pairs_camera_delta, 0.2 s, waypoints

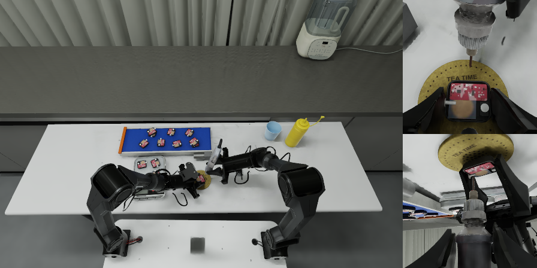R 34 145 905, -85 26 45, -9 79 -61, 33. L -9 205 964, 64 11 76, 45 75 -48, 40. Camera 933, 0 -57 -82

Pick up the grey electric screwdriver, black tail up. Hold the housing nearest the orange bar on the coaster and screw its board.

R: position x=-2 y=-1 z=-1 rotation rx=+0.5 ry=-0.6 rz=-1.5 grip=-25 | L: position x=+0 y=+1 z=+2 rotation rx=+0.2 ry=-0.1 rz=+0.6 grip=-11
